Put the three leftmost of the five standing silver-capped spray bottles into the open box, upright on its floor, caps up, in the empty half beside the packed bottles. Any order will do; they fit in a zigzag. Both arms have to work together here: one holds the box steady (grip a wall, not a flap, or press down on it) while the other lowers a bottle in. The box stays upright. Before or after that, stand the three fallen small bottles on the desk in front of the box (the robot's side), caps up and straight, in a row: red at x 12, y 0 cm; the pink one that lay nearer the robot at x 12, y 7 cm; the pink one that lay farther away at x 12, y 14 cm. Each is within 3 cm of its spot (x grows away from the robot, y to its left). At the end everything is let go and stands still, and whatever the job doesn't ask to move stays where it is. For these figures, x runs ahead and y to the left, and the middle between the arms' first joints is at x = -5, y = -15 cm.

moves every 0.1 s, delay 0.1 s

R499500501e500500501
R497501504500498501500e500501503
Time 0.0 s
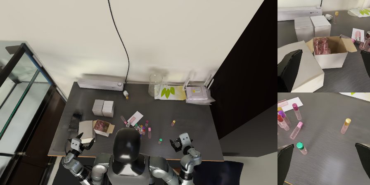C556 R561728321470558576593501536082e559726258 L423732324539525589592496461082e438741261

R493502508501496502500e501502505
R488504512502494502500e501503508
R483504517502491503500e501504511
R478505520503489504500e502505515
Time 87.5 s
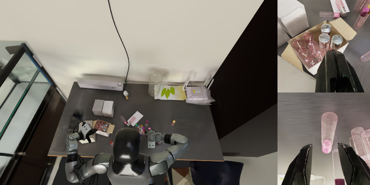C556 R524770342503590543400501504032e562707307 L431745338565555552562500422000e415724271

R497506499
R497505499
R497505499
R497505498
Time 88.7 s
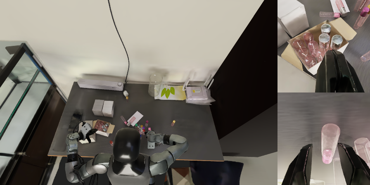C556 R525775342503590543400501504032e561710307 L431745338565555552562500422000e415724271

R497501498
R497501499
R497501498
R497501498
R497500498
R497500499
R497500499
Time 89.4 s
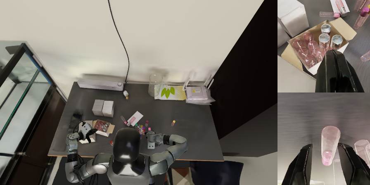C556 R524775342503590543400501504032e561710307 L431745338565555552562500422000e415724271

hold
hold
hold
R500500500500500500477 L500500500500500500538
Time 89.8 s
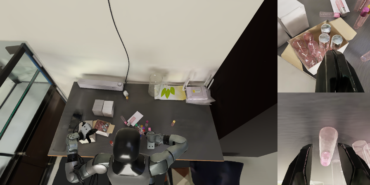C556 R524775342502591542400501503032e561710307 L431745338565555552562500422000e415724271

R500500500500500500477 L500500500500500500538
R500500500500500500487 L500500500500500500528
R500499500500500500491 L500500500500500500508
R500500500500500500491
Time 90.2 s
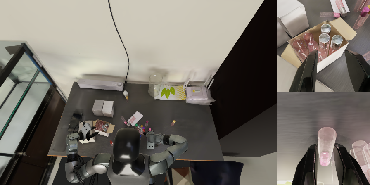C556 R524775342502591542400501503018e561710307 L431745338565555552562500422037e415724271

R500500501500500500491
hold
R501494501 L502500500499500498500
R501488501 L503499500499500497500
R500483500 L505499500498500495500
R500481500 L506499500498500494500
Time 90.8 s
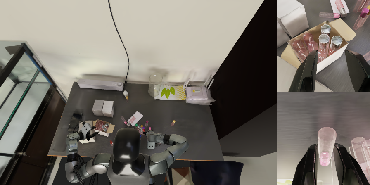C556 R524773342502591542400501502018e562709307 L432745338566554552562499422037e415724271

R500481500 L506499500497500494500
R500482500 L506499500497500494500
R499482500 L506499500497500494500
R500484500 L506499500498500495500
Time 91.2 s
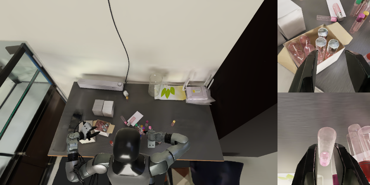C556 R524766342502590543400501502018e563705306 L434744338570551550562493422037e415725272

R500484500 L506499500498500495500
R500484500 L507499501497500494500e498497502
R499482500 L509498501497500493500e498497502
R499482500 L509498501497500492500
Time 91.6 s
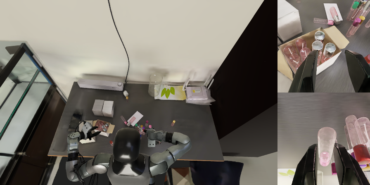C556 R524761342502591543400501502018e564702306 L436743339573548549561488422037e415725272

R500481500 L508499500497500492500
R500487500 L505500500497500494500
R498489500 L509499501496500491500
R496488500501499500490 L513497501494500487500
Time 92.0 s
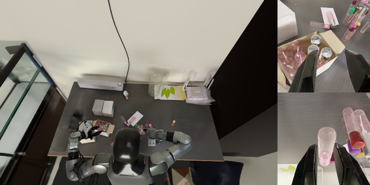C556 R523756342502591542400501502018e564699306 L438743339576545548560482422037e415725273

R496489501 L512497501495500489500
R495491501502496500490 L513498500494500488500
R493491501503494500490 L515497501494500486500
R494492502503494500490 L513497501495500488500
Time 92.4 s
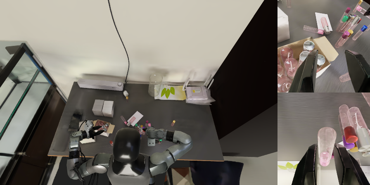C556 R521753341500590544400501498018e564698306 L443741340582536545556468424037e415726275

R491492502504493500490 L512498500495501489500
R489492503505491499490 L513497500495501488500
R487492503505490499490 L513497501495500488500
R486492502505490500490 L512497501495500488500
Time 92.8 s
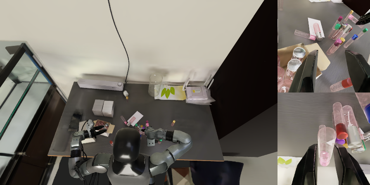C556 R518751341496588547401502488018e563697307 L447740340586527543551457425037e416728277

R485492502505489500490 L512498501495501489500
R483491502506488500490 L512497501495501489500
R486492502505490500490 L510498500496501491500
R486492502505491500490 L510498500496500491500
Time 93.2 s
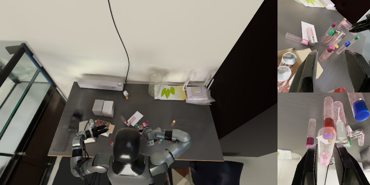C556 R513749341490586550403503476018e562697309 L450739340589520541545448427037e418730278

R486492502505490500490 L511498500496500491500
R483491502505488500490 L512497501495501489500
R487492502505490499490 L511497500496501491500
R486492502505490499490 L510497501496501491500
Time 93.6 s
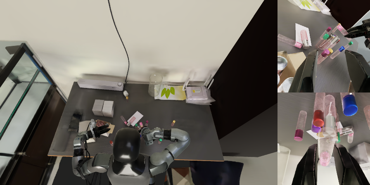C556 R508747341484584552407505464018e560696311 L453739341590512541540441430037e419732279

R486492502505490500490 L511497500496501490500
R484491502505489500490 L512496501496501489500
R486492502504491500490 L511497500496501491500
R486492502505491500490 L511497500496501491500
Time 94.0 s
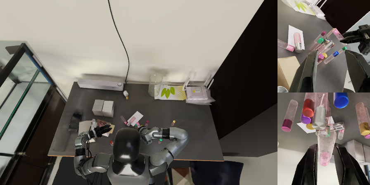C556 R503745341478582554412507453018e558696313 L456738341591505540533434432037e421734280

R486492503505490500490 L512496500496501490500
R484491504506489500490 L513496501495501489500
R486492504505491500490 L511496501496502491500
R487492504505492500490 L511497500496502491500
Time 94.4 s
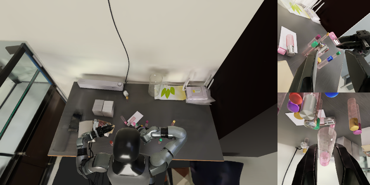C556 R498743341471579554419510442018e556695315 L460737341592498540526428436037e423736281

R487491504505491500490 L511497500496501490500
R485491504505490500490 L512496500496501489500
R487492504505491500490 L511496500497502491500
R488492503505492500490 L511496500497502492500
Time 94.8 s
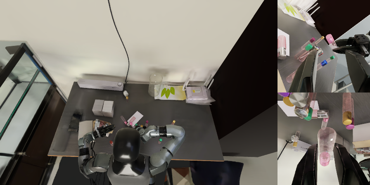C556 R494741341465577553427513433018e554694316 L462736342591490540519423439037e425738281

R489492504505493500490 L510497500497502492500
R489492504504494500490 L510497500497501492500
R490493504504494500490 L509497500497501493500
R491493504504495501490 L509496500498502494500
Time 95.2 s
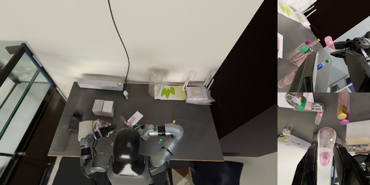C556 R490739341461576553433516428018e553693318 L465736342590485541513420441037e427740282

R492494504503495501490 L508496499498502494500
R493494505503497501490 L507497499498502495500
R494494505503497500490 L507498499498502495500
R494494504503497500490 L507498499499502496500
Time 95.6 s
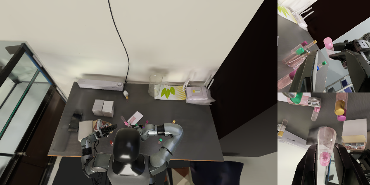C556 R488738341458575552437517424018e552693318 L466735342589482541510418443037e428741282

R494494504503497501490 L507497500499502495500
R494494504503497501490 L507497500499501495500
R494494505503498501490 L507497499499501495500
R494494504503498501490 L506497499499502496500
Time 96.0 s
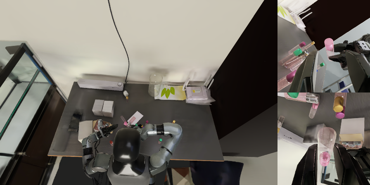C556 R487738341456574551440519422018e551693319 L467735343588479542507417444037e429741282

R495494504503498501490 L506497498499502496500
R495494504503497501490 L507497499499502496500
R494494504503497501490 L507497499499502496500
R494494505503497501490 L507497499499502496500
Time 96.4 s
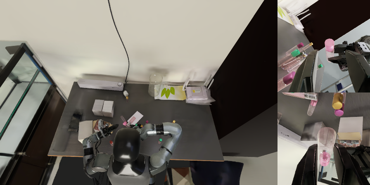C556 R486737341455573551443520420018e550692319 L468734343588477542505417445037e430742282

R494494505503498501490 L507497499499502496500
R495494505503498500490 L507497499499502496500
R495494504502498501490 L506497499499502496500
R496494504 L505498499499502497500
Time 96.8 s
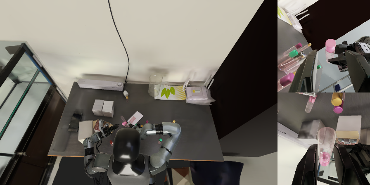C556 R484737341453573550446521419018e550692320 L469734343587475542502416446037e431742282

R498495505 L505498499500502497500
R499495505 L504498499
R499496505 L504497499
R499496505 L503498499
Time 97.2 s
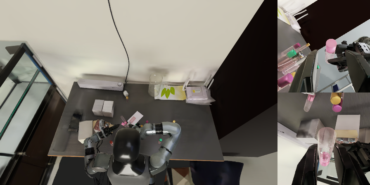C556 R484736341452572550447521418018e549692320 L470734343587474541500416446037e431743282

R499496504 L502499499
R499498502
hold
hold
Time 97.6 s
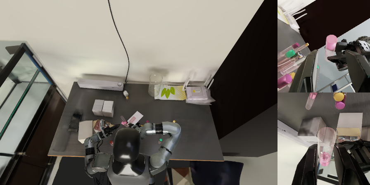C556 R483736342452571551446522419018e549692320 L470734342587473540499416446037e432743283

hold
L503499501
L506498503
L507497504
L507497503
L507498502
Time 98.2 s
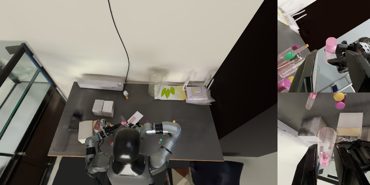C556 R483736342452571551446522419018e549692320 L472733344587473541499416446037e432743283

L507498502
L506498502499500500500
L506499501
L506498501
